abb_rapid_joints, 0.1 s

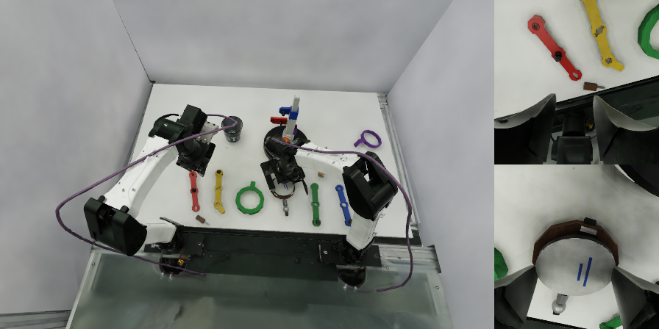R joints 44 107 70 -44 3 19, 243 -74 31, 15 7 -99, 40 -92 0, 83. L joints -20 74 72 -73 0 -1, 210 229 183, 24 -9 -97, -32 -95 1, 41. Camera -159 42 930, 47 3 -88, 6 -100 0
T_ROB_R: MoveAbsJ [43.8,107.0,70.4,-44.4,2.8,19.4], vmax, fine, tool0;
T_ROB_R: g_MoveTo 83.0;
T_ROB_L: MoveAbsJ [-20.4,74.2,71.6,-72.5,0.4,-0.9], vmax, fine, tool0;
T_ROB_L: g_MoveTo 41.5;

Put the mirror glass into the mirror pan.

T_ROB_R: MoveAbsJ [43.6,107.6,70.5,-44.2,2.4,18.9], vmax, fine, tool0;
T_ROB_R: g_MoveTo 42.6;
T_ROB_L: g_MoveTo 41.8;
